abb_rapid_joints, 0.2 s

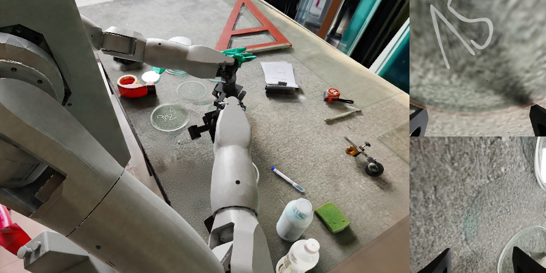R joints -37 -40 65 109 37 27 64, 439 13 97, -2 46 -89, 7 89 46, 54. L joints 40 35 -58 -78 -54 -19 76, 640 207 14, 17 11 -98, -55 83 0, 89. Camera 118 -528 804, 31 57 -76, 88 -47 0
T_ROB_R: MoveAbsJ [-37.3,-40.3,65.2,108.8,37.4,26.9,63.8], vmax, fine, tool0;
T_ROB_R: g_MoveTo 53.5;
T_ROB_L: MoveAbsJ [40.1,34.8,-57.9,-78.4,-54.2,-19.2,76.2], vmax, fine, tool0;
T_ROB_L: g_MoveTo 89.0;

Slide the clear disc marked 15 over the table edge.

T_ROB_R: MoveAbsJ [-38.2,-40.7,64.5,108.3,39.4,26.8,67.9], vmax, fine, tool0;
T_ROB_R: g_MoveTo 65.0;
T_ROB_L: MoveAbsJ [38.7,35.7,-58.2,-82.1,-54.8,-17.2,77.5], vmax, fine, tool0;
T_ROB_L: g_MoveTo 90.0;
